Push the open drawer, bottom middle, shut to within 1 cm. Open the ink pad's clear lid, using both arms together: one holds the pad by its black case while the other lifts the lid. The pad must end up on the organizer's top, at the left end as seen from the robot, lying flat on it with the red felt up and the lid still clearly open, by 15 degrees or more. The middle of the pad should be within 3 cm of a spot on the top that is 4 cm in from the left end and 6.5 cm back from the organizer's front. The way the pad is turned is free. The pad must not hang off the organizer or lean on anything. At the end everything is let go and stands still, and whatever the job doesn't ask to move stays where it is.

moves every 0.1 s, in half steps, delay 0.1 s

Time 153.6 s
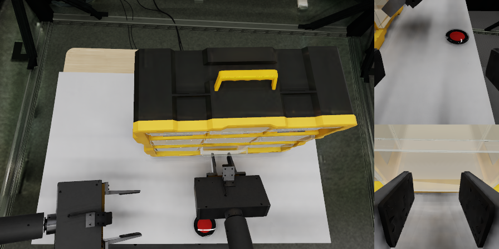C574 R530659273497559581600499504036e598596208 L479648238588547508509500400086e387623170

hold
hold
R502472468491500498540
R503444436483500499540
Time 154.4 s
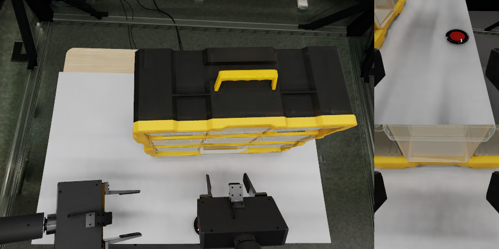C574 R531641253498578562600499504084e598593210 L479648238588547508509500400086e387623170

R500462452477536525500
R498490490494570546500
R500500500498578550500
R498502499497578552500
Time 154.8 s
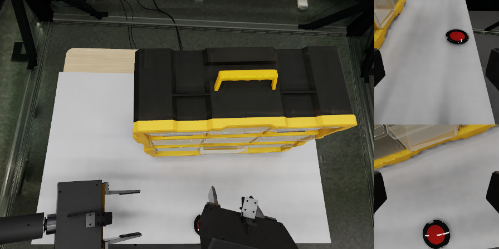C574 R531636247498584555589526463084e593599205 L479648238588547508509500400086e387623170

R500502497497578552500e471554446
R500502497498578550500e467550442
R500502497497576549500
R498502499497576552500
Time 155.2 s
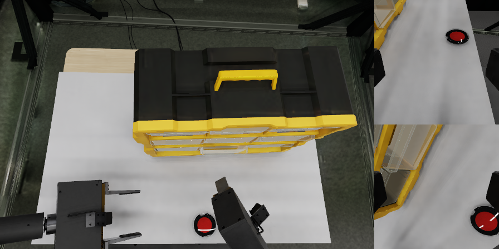C574 R531636247498584554545549425084e588608196 L479648238588547508509500400086e387623170

R500502500497578552500
R500502497497578549500
R500500497498578550500
R498500499497578552500
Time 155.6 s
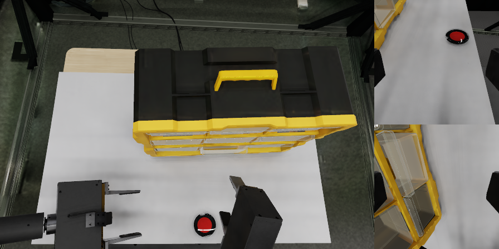C574 R531636247498584554465550421084e580615185 L479648238588547508509500400086e387623170

R498502499497578552500e473510470
R498502499498578550500e479506475
R500500500497578549500
R498500499497578552500
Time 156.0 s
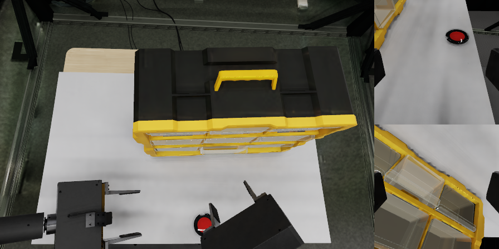C574 R531636247498584554416528454084e574617178 L479648238588547508509500400086e387623170

R498500499499542527500e492502488
R500502497499506504500e508500509
hold
hold
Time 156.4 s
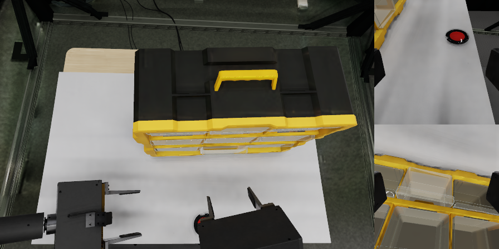C574 R530636246497584554403511478084e571618175 L479648238588547508509500400086e387623170

hold
hold
R501510508503502503460
R500518516506504502460
R502520517506504502474e534504509
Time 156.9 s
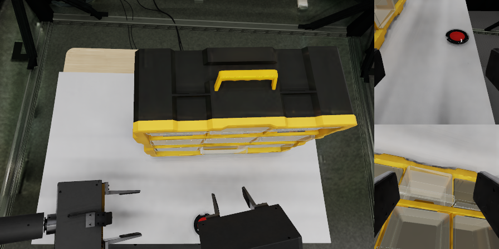C574 R530638248497583556403510480048e573618175 L479648238588547508509500400086e387623170

R501520518506504505487e540502514
R502522520507504503495
R502522517506504502500
R501514511
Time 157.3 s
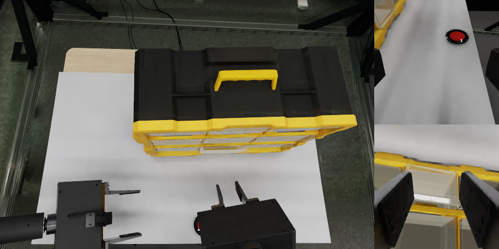C574 R530642252497580560402508483036e579619175 L479648238588547508509500400086e387623170

R501514511503502503500e526498513
R502518517506504505500e532500511
R503520518507504503500
R502520517507504503500
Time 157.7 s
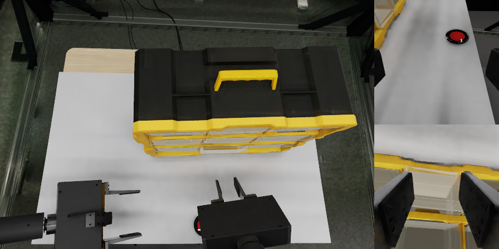C574 R531646255496577563401506486036e583619175 L479648238588547508509500400086e387623170

R502522517506504502500
R501522518506504502500
R501514511505504504500
R501512511505504504500e516498505
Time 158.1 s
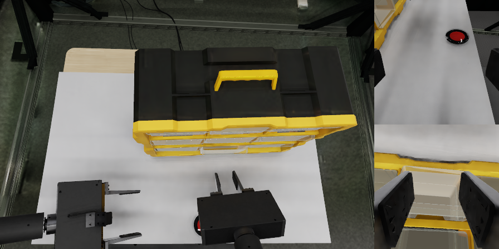C574 R531650259497575566401505490036e586620174 L479648238588547508509500400086e387623170

R500518516506504502500e517498508
R502520520506502502500
R502520520506504505500
R502520520507504503500
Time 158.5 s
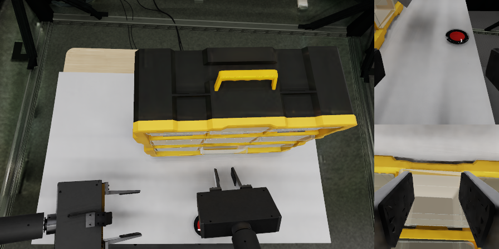C574 R531654263496571570400502493036e588620174 L479648238588547508509500400086e387623170

R501520518506504502500
R500512510
R499508514502500501500
R500508523
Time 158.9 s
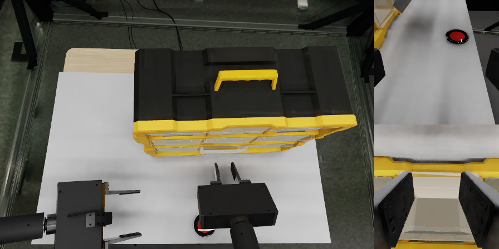C574 R532658265497570572400501495036e589620174 L479648238588547508509500400086e387623170

R500508526502502501500
R499506527
R498506524
R500502523
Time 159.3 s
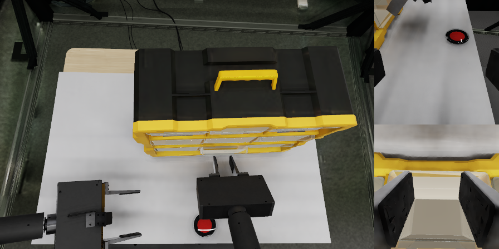C574 R532660271497569572400501495036e588619177 L479648238588547508509500400086e387623170

R500500523
R499500520
R499500517
R498500512
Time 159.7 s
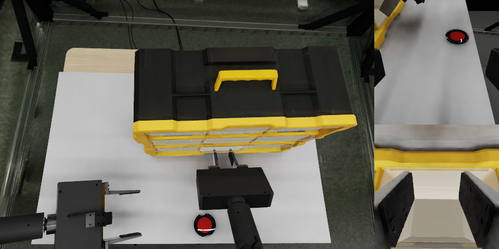C574 R532660275497569572400501496036e587618180 L479648238588547508509500400086e387623170

R498500509
R499500504
hold
R502470468494500501540
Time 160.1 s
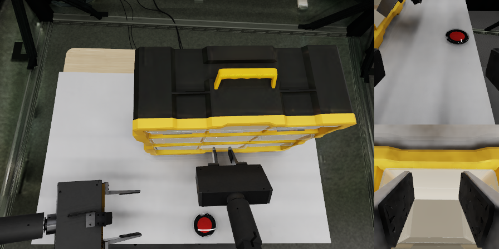C574 R531660276497569572400501496036e587617181 L479648238588547508509500400086e387623170

R503442436487500500540
R501432422476500501525
R501432416466500498508e470484535
R501428416463500498500e461474548
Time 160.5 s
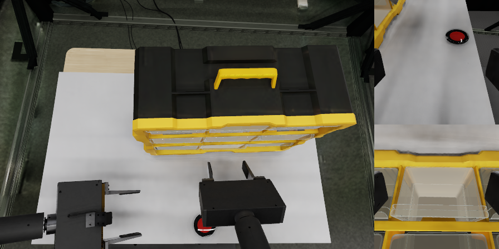C574 R532647260498581559400501496083e583616182 L479648238588547508509500400086e387623170

R502426417464500500500
R499456456482500501500
R498490490
hold
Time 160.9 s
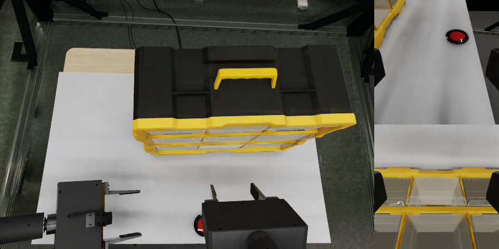C574 R532636250498589546400500495083e576613188 L479648238588547508509500400086e387623170

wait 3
R491514492494496498500e497498500
R473554470478488495500e492498501
R458594441462482493500e484496500
R451612414452478492500e480496499
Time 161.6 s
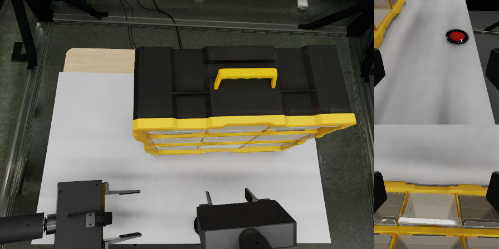C574 R528648243498595531401502488083e575612188 L479648238588547508509500400086e387623170

R455606402449480493500e480494499
R468584413457486496500e482494501
R479550443473492499500e490498500
R493518477490498500500e494498501
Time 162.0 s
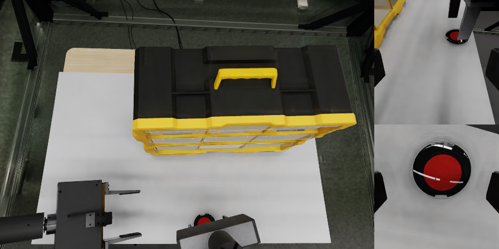C574 R521666226500600500403500476083e572612188 L479648238588547508509500400086e387623170

R498502496
hold
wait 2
R499506507500500500495
R499512514500500500495
